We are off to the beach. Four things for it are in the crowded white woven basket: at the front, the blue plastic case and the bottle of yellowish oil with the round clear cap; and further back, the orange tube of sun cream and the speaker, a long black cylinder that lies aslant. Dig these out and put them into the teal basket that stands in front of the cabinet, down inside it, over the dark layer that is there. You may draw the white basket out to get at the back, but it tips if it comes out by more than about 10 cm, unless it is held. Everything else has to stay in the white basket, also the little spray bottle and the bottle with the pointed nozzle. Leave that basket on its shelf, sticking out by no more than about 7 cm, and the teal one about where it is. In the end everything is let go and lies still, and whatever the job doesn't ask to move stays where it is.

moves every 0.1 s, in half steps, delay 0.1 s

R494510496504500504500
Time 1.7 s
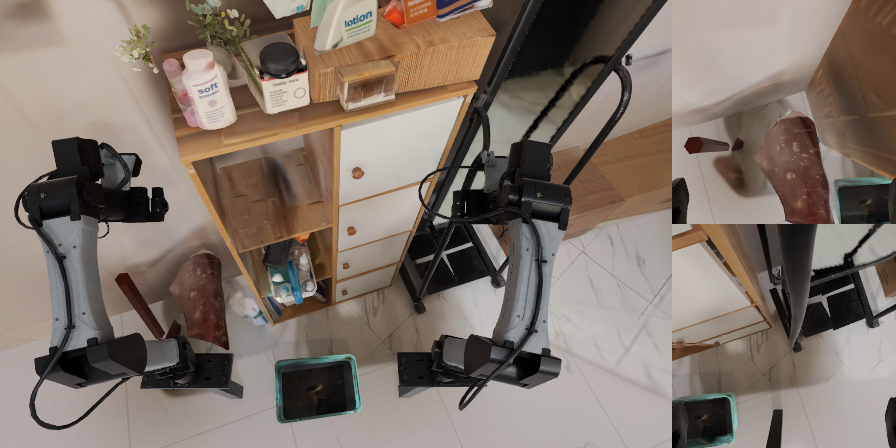C561 R574674353498588547600502501098 L396673354498588548600501503098

R486520495511500509500
R473532492521498512493
R461538487531496518493
R444560480536490521487
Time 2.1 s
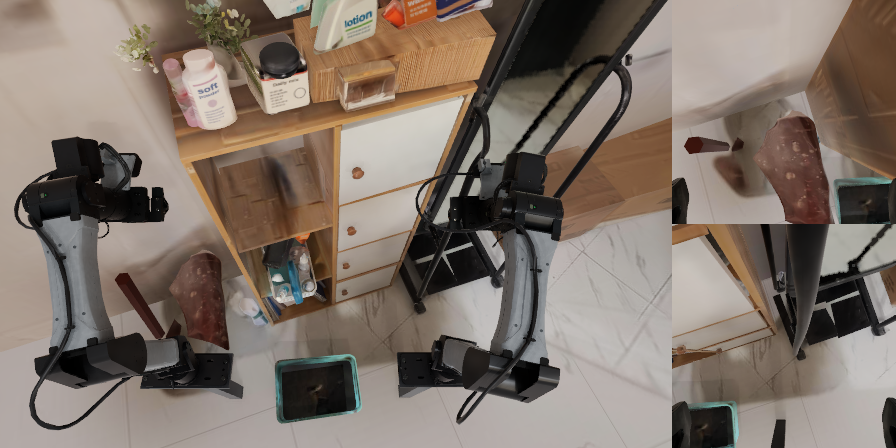C561 R572680353496585553600504502094 L396673354498588548600501503098

R430580479536484523490
R416608478530476524484
R406624477524470522488
R402634477515462517483
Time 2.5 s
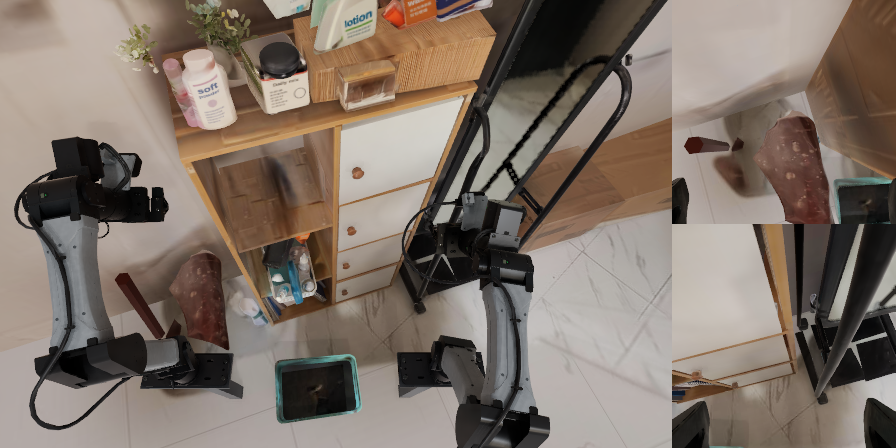C561 R565693351487572568599509510077 L396673354498588548600501503098

R404636479511456509488
R406638483504452504483
R408642483498450498488
R410644481491448493484
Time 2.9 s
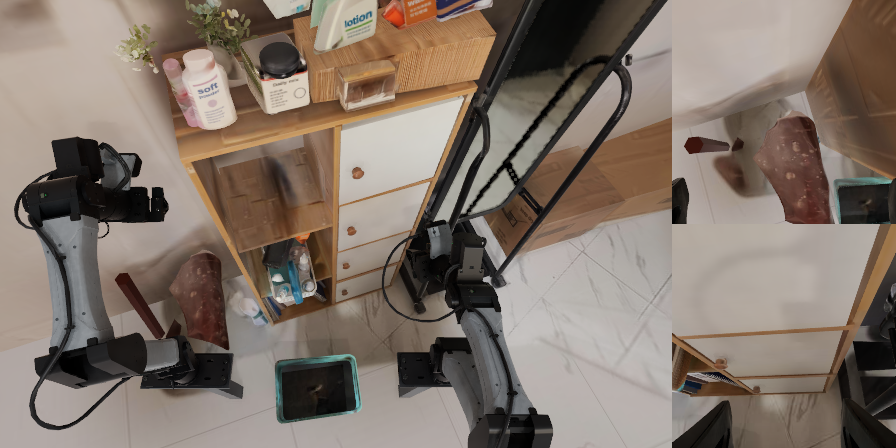C561 R548719349466564569593512535052 L396673354498588548600501503098

R412644479489448489489
R416632478491452489485
R420622478491454489490
R426608480493464490488
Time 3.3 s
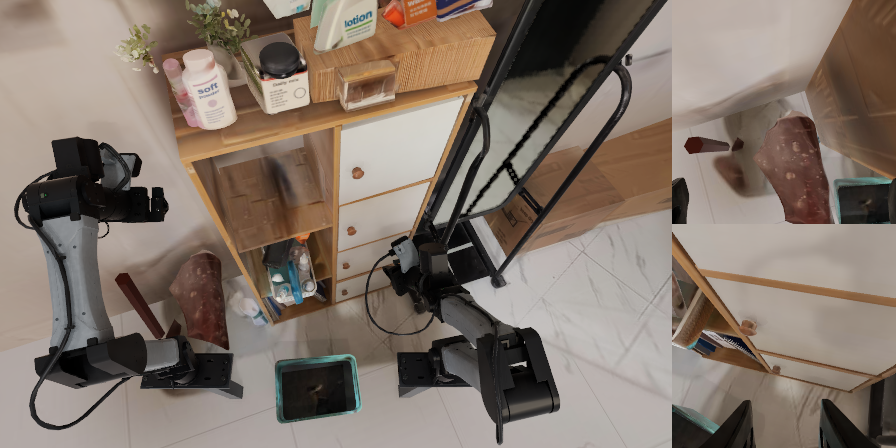C561 R534743348453569555581510558032 L396673354498588548600501503098

R433602483493472492492
R427592488496478496489
R423584494498480500493
R415578492500484504491
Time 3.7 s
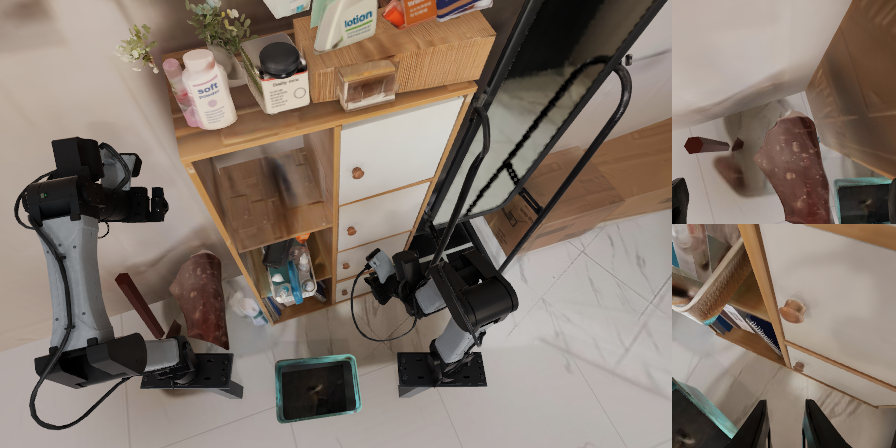C561 R521760346445571545569508571017 L396673354498588548600501503098

R409572497501490508494
R407564491501496512494
R409558487501502516500
R427542492499506514500
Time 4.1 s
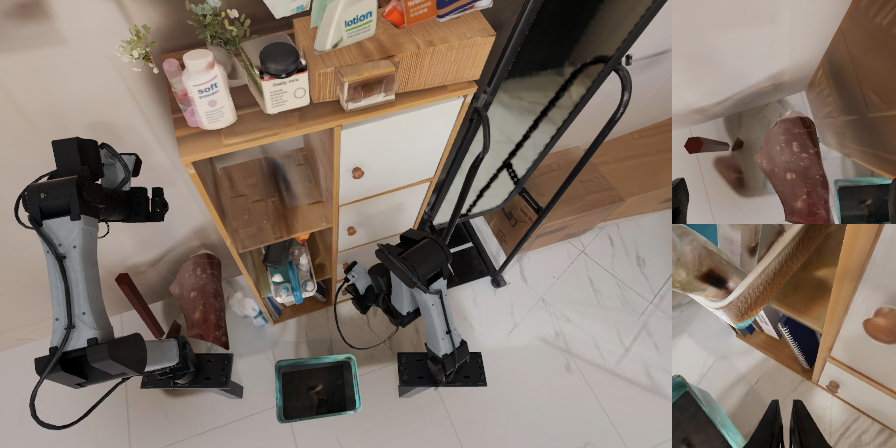C561 R506772342438567540561509579006 L396673354498588548600501503098

R447532494497510512500
R471508508501510510500
R483496511503506508500
R489492515502504506500
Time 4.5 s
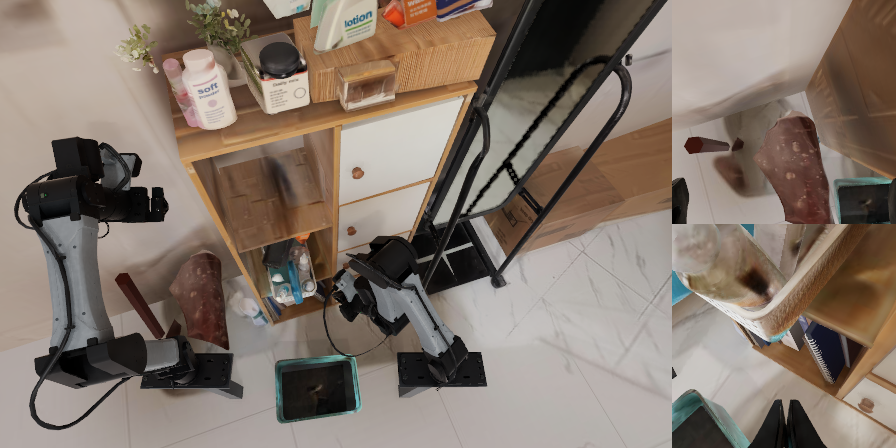C561 R498777340435564540561513578004 L396673354498588548600501503098

R489492513502504504500
R491494513
R489494513
R489494511
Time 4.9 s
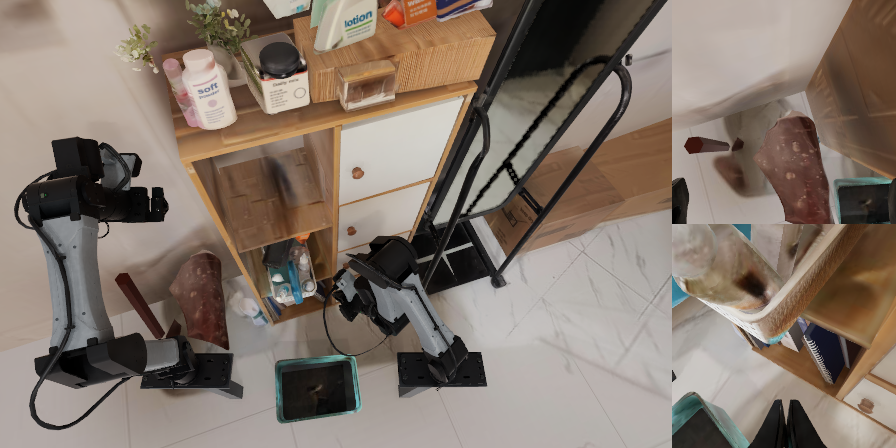C561 R498777340435564540561514578004 L396673354498588548600501503098

R489492511
R489492511
R489492511
R489494511
R489492511
R489494509
R491494509
R491494509
R491494509
R491494509
R491494509
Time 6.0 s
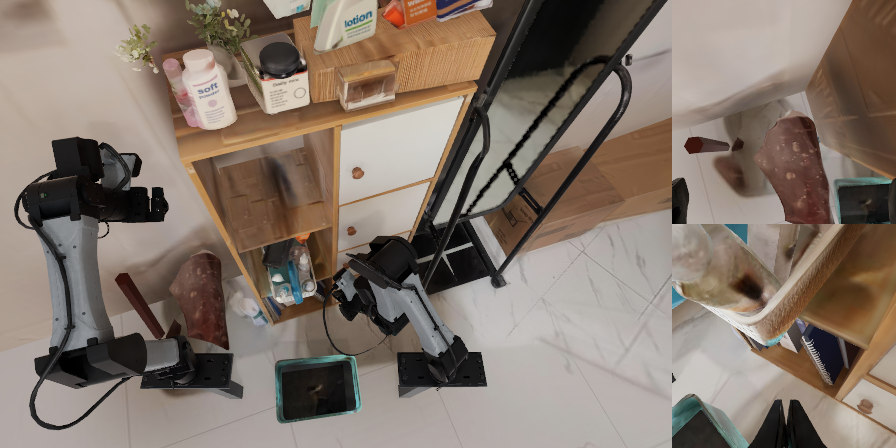C561 R498777341435564541562514577004 L396673354498588548600501503098

R492494507
R494496502
R496496502
R496496502
R496496502
R496496502
R496496502
R496496500
R498498500
hold
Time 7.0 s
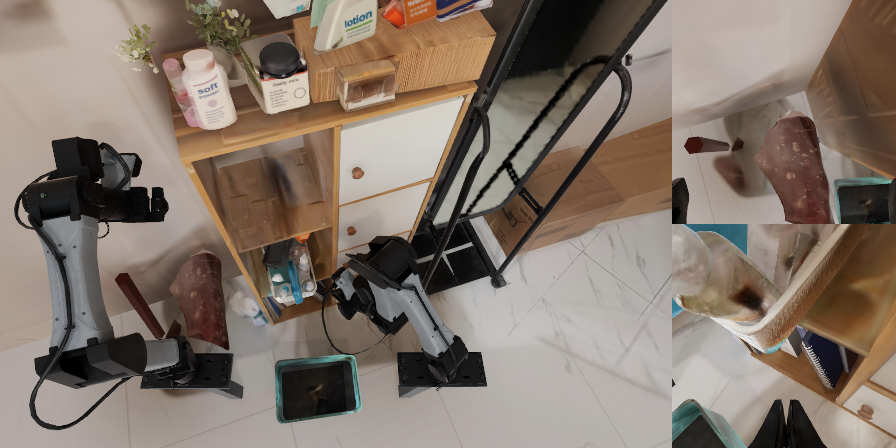C561 R497777341434563542562514577004 L396673354498588548600501503098

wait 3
R491510513500498500500
R482524525502494500500
R473534540504492500500
R473546540502492498500
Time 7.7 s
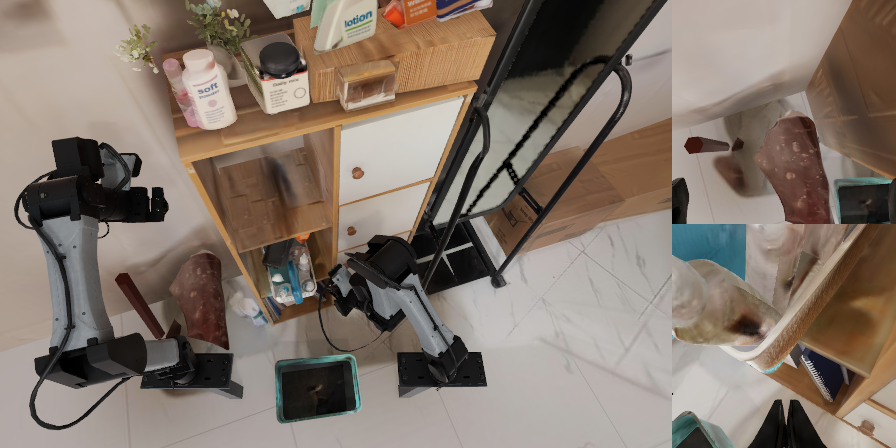C561 R493777345433560543562513578004 L396673354498588548600501503098

R470544530502490498500
R461538521502488498500
R472532504500492496500
R484526495500498494500
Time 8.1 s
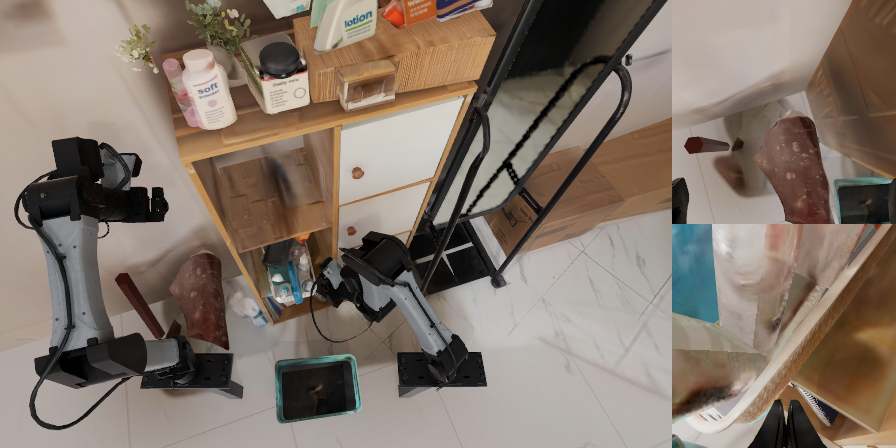C561 R487781352431559543560512579004 L396673354498588548600501503098

R489524483498500494500
R489524481496500494500
R480522475496498496500
R470518470496496498500
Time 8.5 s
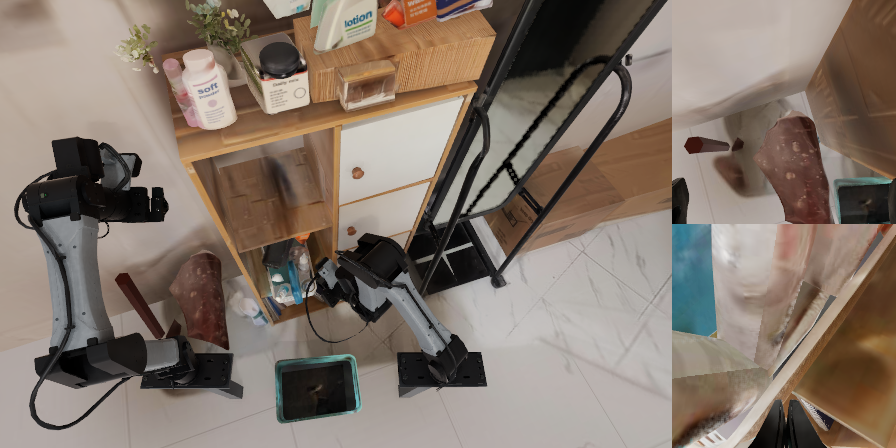C561 R485782353434559545562509578004 L396673354498588548600501503098

R461516467496494500500
R459516467494494500500
R459514467494494500500
R462514469494496500500
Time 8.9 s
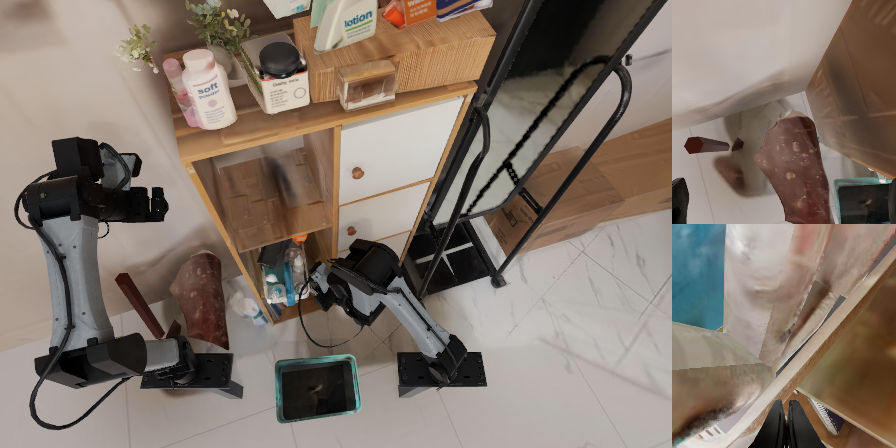C561 R480783350434559546561508578004 L396673354498588548600501503098

R460510471496496500500
R460508473496494502500
R464506479498494502500
R471504482498496502500
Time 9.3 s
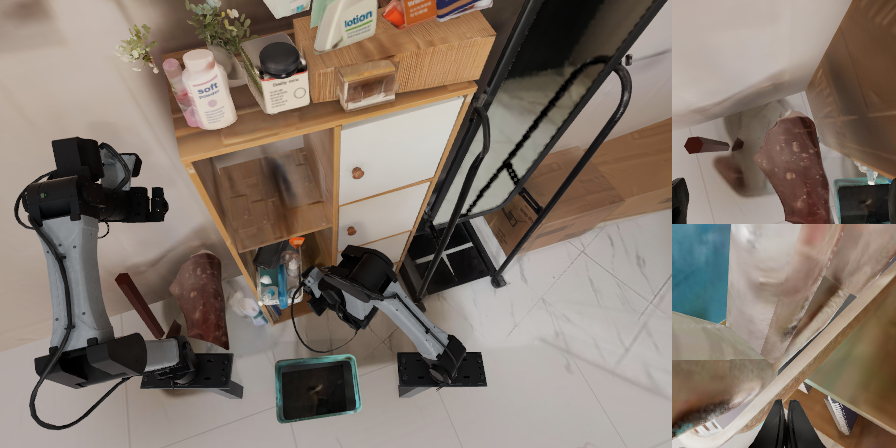C561 R475783346434560545562509578004 L396673354498588548600501503098

R489486489502500504500
R501466490505504508500
R529452486508514505500
R555442484510524503500
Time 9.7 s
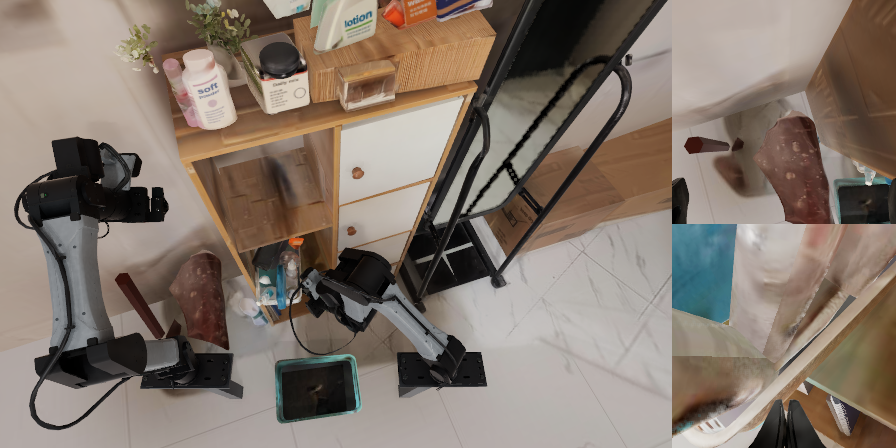C561 R475782345435559547563508577004 L396673354498588548600501503098

R571424491513542507510
R580412496513558511510
R559392506515566519526
R541380517520572523521
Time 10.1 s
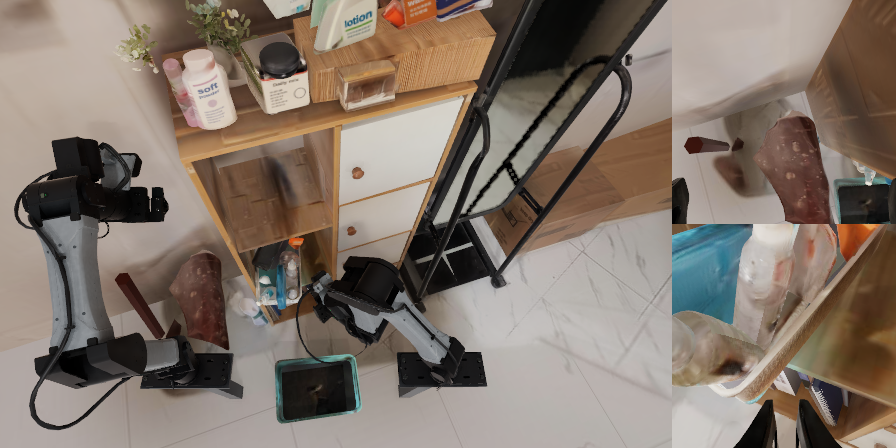C561 R483769341442553561575506566018 L396673354498588548600501503098

R511384541522574528529
R492392559525576534520
R478430576525574532521
R476460578524570528512
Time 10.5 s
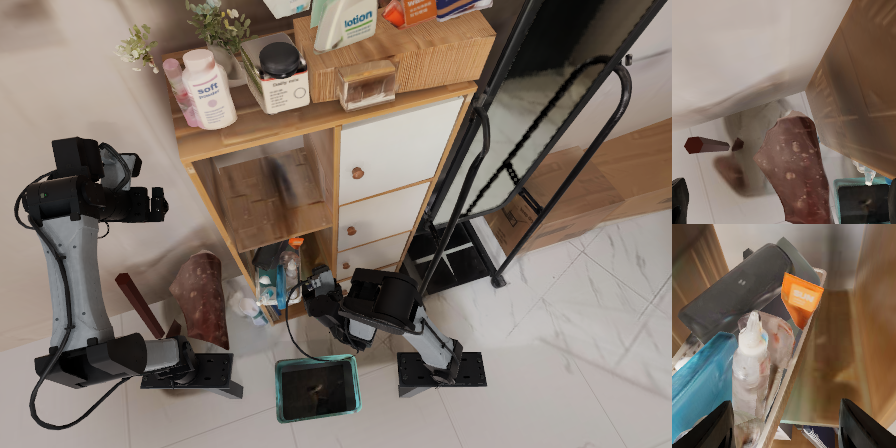C561 R480752346459538583591512540055 L396673354498588548600501503098

R491488569517560519511
R510512555511548509506
R516506531506530506500
R513500515504516502500
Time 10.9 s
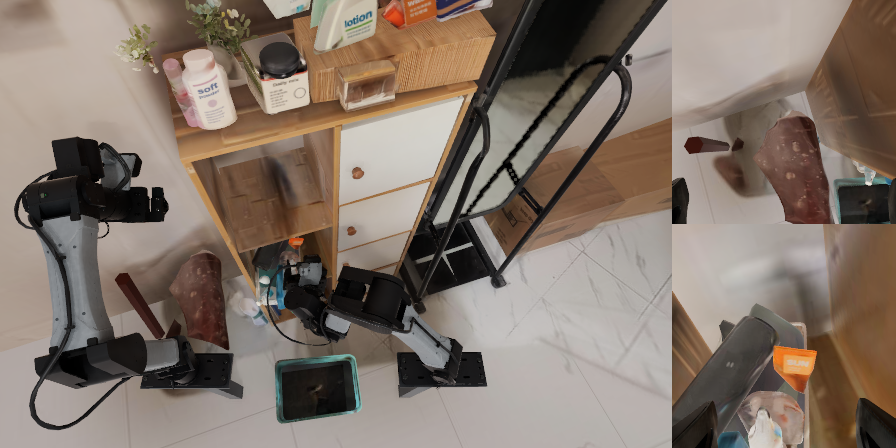C561 R474747356478526594596522517069 L396673354498588548600501503098

R512506505502508498500
R510508505500506496500
R510510505500504496500
R511508507
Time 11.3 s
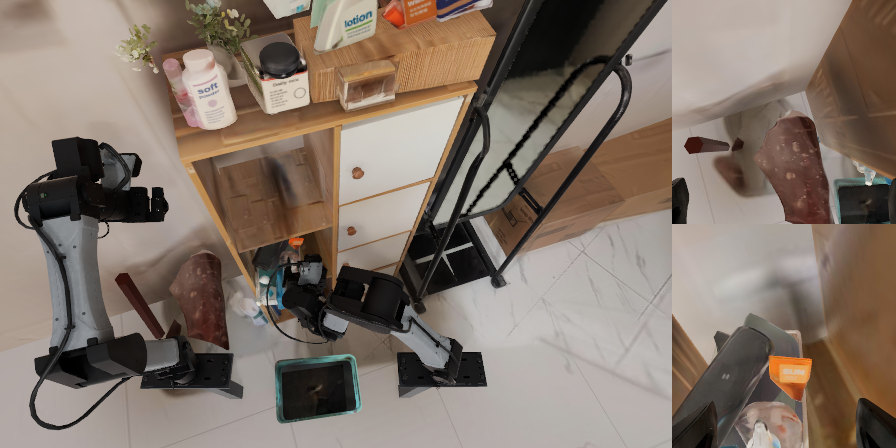C561 R475746357480525595596523514069 L396673354498588548600501503098

R509508507
R508508505
R506508504
R506508506
R508508505
R508508505
R508508505
R508508505
R508508505
R506508504
R506508504
R506508504
R498508524502500498500
R489508543502498500500
R482506576504496500500
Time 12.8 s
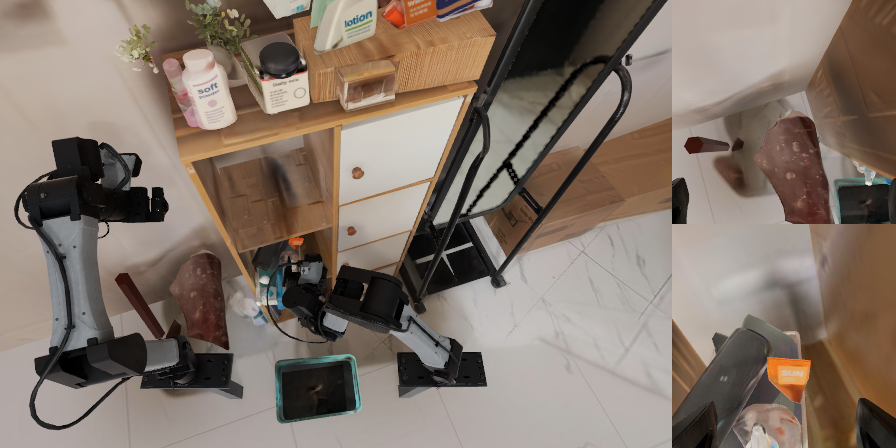C561 R475747358482524595596524513069 L396673354498588548600501503098

R475502594506494500500
R470502605508490499500
R466502605508488497500
R466514601504488494500
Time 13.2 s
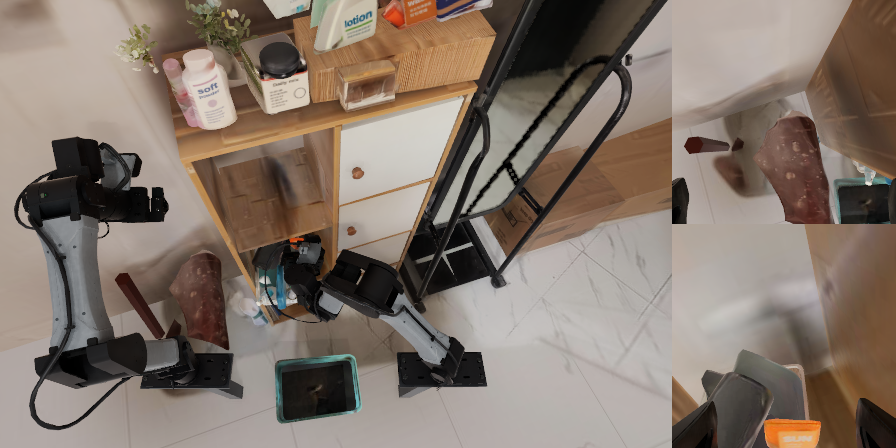C561 R473746375483519597596527511069 L396673354498588548600501503098

R465520597499490492500
R472536576489494491500
R478546558481498491500
R488544531479502494500
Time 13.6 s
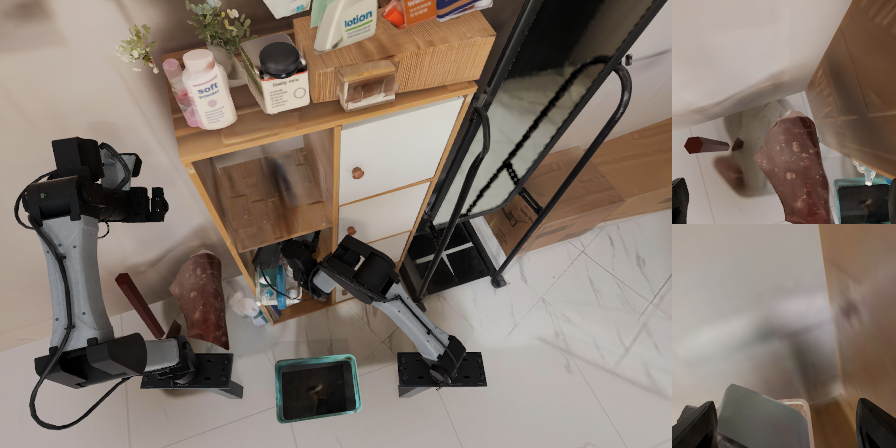C561 R470750390484522596597524511069 L396673354498588548600501503098

R497538516480508498500
R496530504476504504500
R492522499477500510500
R495512492477496516500
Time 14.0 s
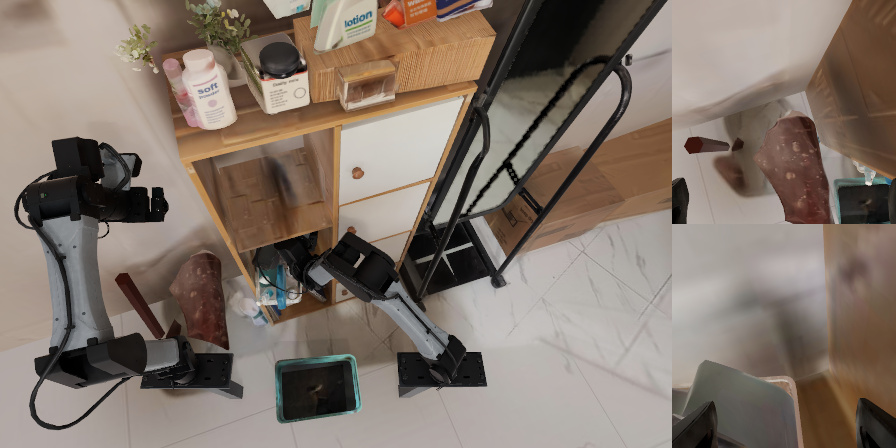C561 R470758392489536593598518505069 L396673354498588548600501503098

R497502488478494522500
R497498486478492524495
R497498484476492524495
R497502484477492520495
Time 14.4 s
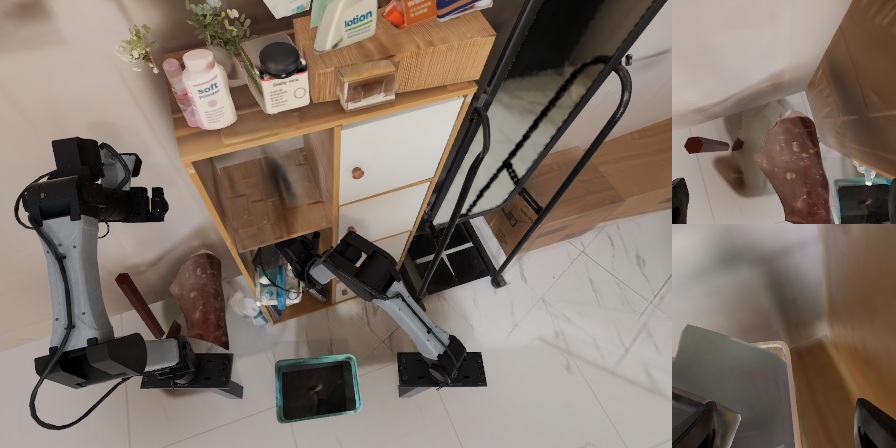C561 R470763390486545588597522504068 L396673354498588548600501503098

R497506482479492520500
R497496486485492515500
R497488492491494511500
R494486494496496506500
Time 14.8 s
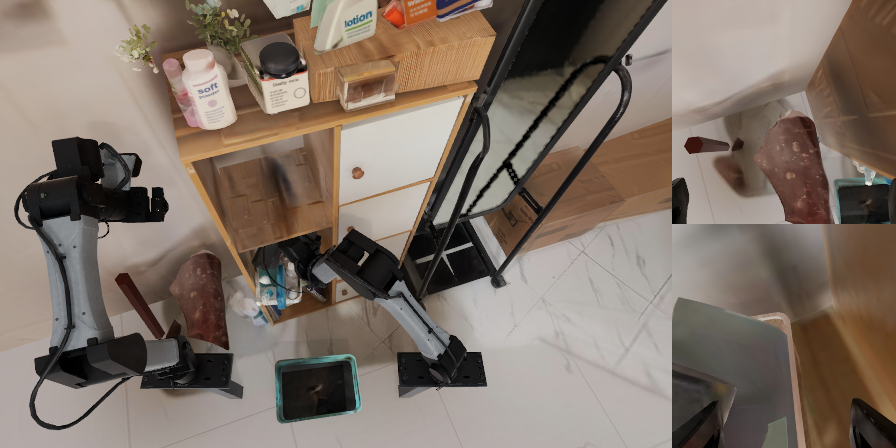C561 R470767387480553582595530504063 L396673354498588548600501503098

R492488497
R494488496
R494488496
R494488496
R494488496
R494488496
R494488496
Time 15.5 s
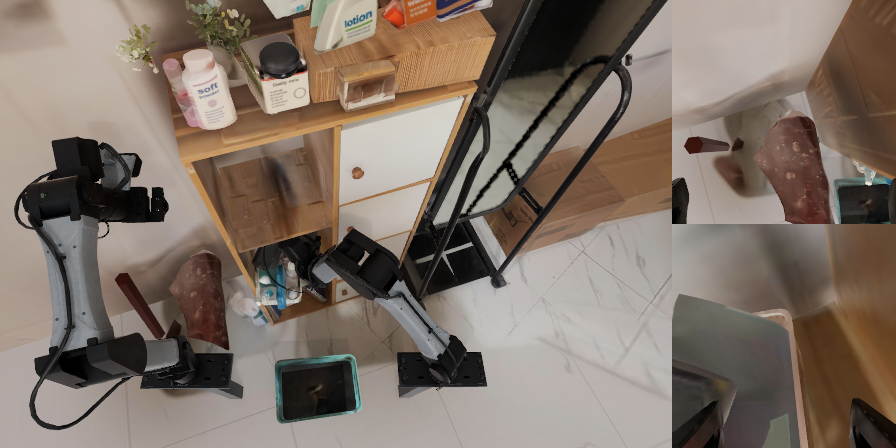C561 R470767387479554582595531504063 L396673354498588548600501503098

R496488498
R498488498
R498488498
R498488498
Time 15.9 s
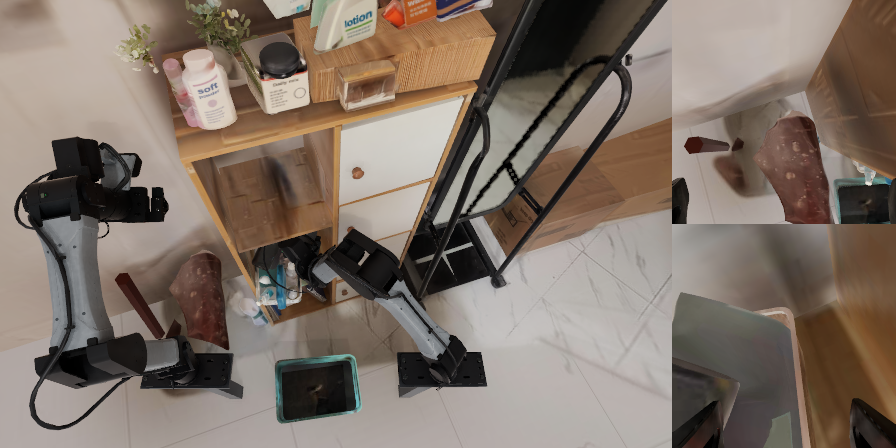C561 R470767387478554581595531505063 L396673354498588548600501503098

R498488500
R498488500
R498488500
R498488500500498500495
R498488498500498500495
R498488498500500500490
R500490498500500500490
R500492500502500500490
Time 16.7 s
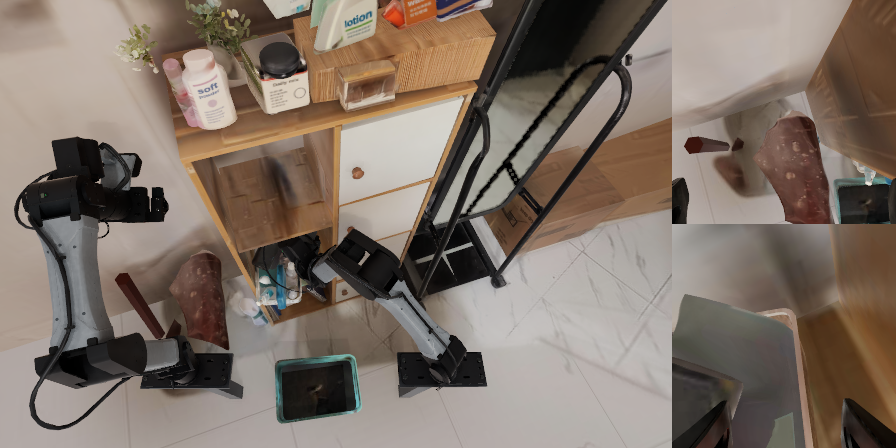C561 R469767387478554581595531505053 L396673354498588548600501503098

R500492500502500500490
R502492500502500500490
R502492500502500500490
R502492500502500500490
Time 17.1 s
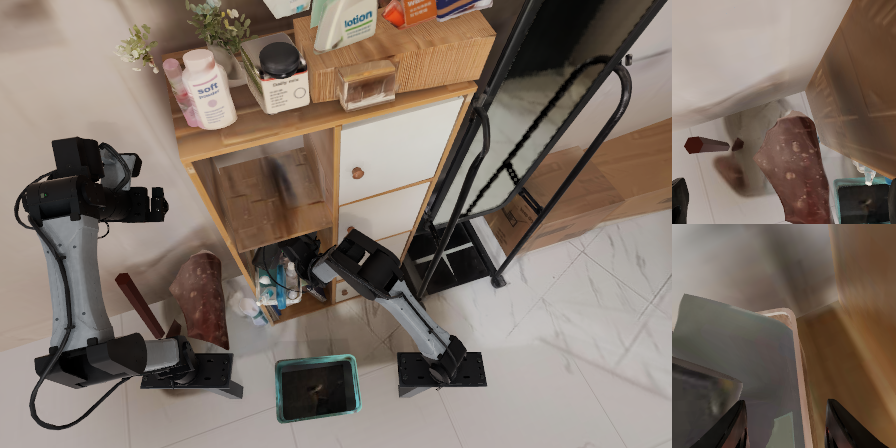C561 R469767387478554581595531505038 L396673354498588548600501503098

R502492500502500500490
R502492500502500500490
R500492502502500500490
R500494502500500500495
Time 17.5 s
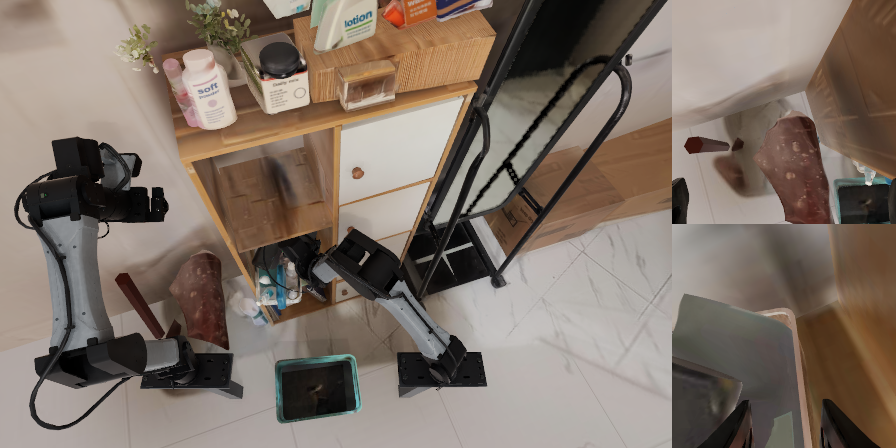C561 R470767387478554581595531505035 L396673354498588548600501503098

R500494502500500500495
R500494502500500500495
R500496500500500500505
hold
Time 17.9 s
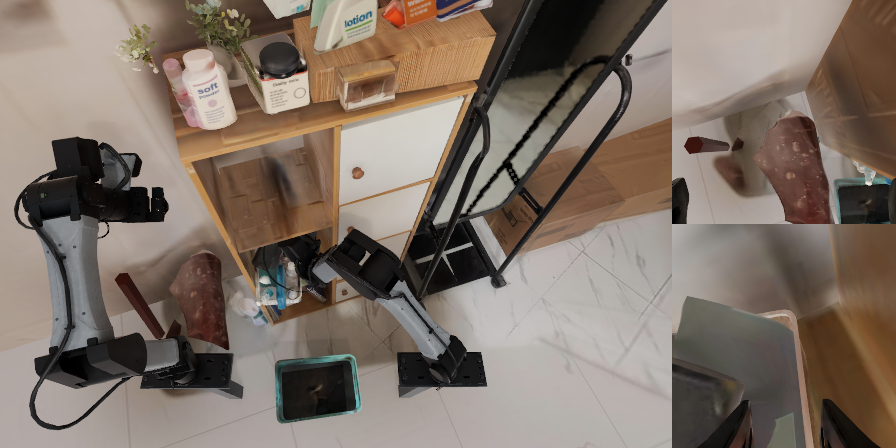C561 R470766387478554581595532505035 L396673354498588548600501503098

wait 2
R497482508510502495500
R493466515521506492500
R500462522531510484500
R504468522534512477500
R506464522536516477500
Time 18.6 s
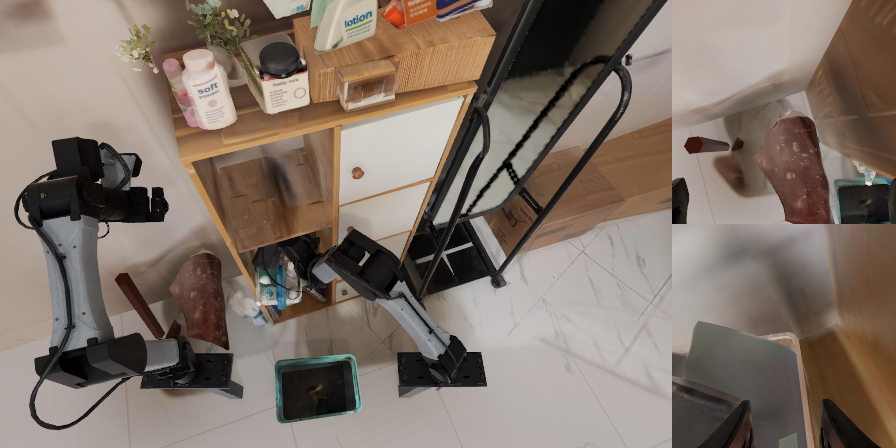C561 R470761389481546587595530505035 L396673354498588548600501503098

R508462521540518477500
R521480508537520479500
R534504493530520478500
R539512481527520480500
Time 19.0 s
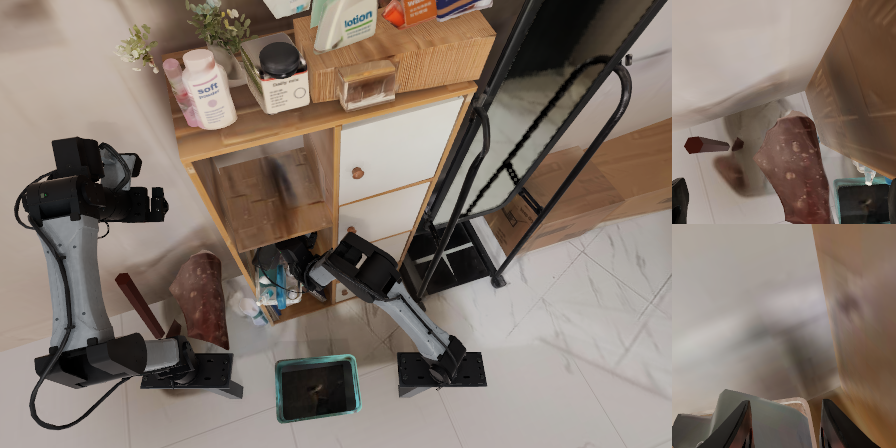C561 R470749393489524596596528504035 L396673354498588548600501503098

R542514471527518480500
R543494439518514479500
R543476410512510477500
R545494374492500471500
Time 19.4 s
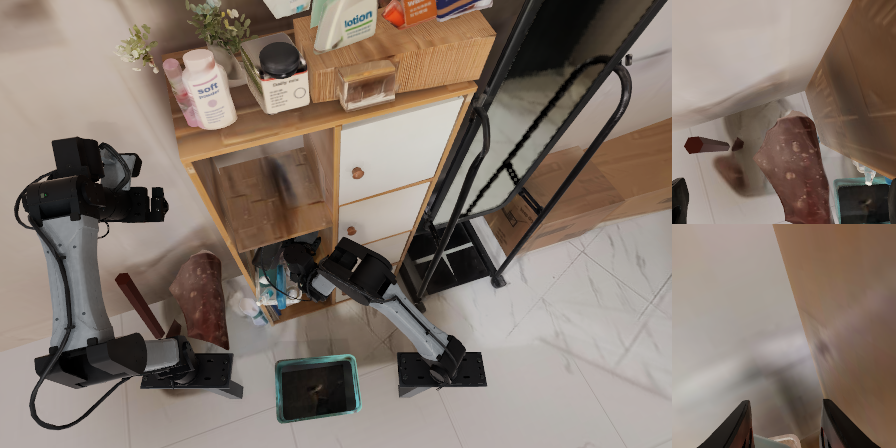C561 R475743387496508600596527501035 L396673354498588548600501503098

R539496359478494472500
R541512352470490472500
R543524352470490478500
R543546358470482474500
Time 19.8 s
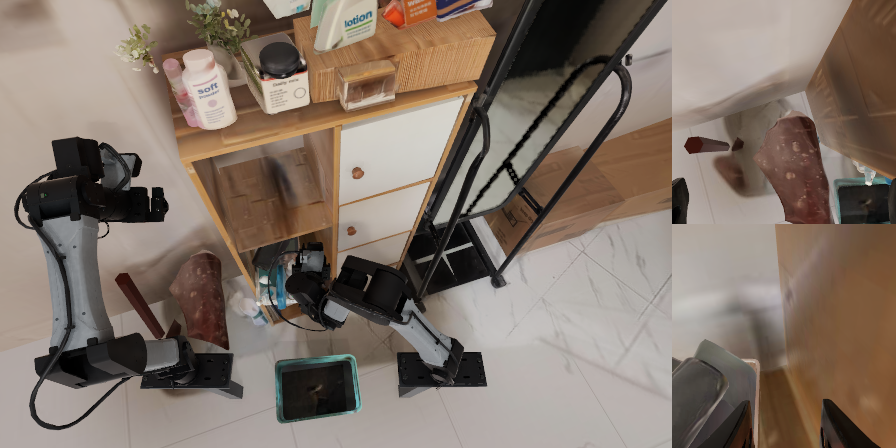C561 R483744363493523597600504506035 L396673354498588548600501503098

R540562363470476470500
R547598376472468454500
R549628384473460440500
R548644392471454434500
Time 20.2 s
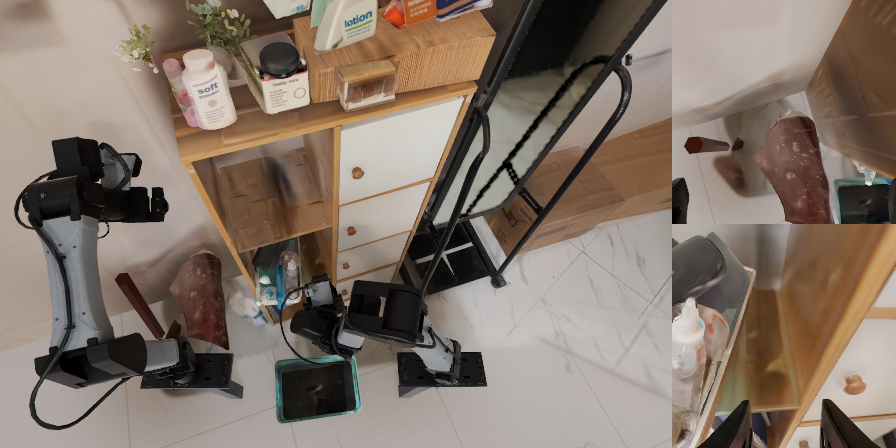C561 R490754340486541590596483523035 L396673354498588548600501503098

R548658392468452428500
R530656395463452437500
R516654396460454443500
R505658401454458449500
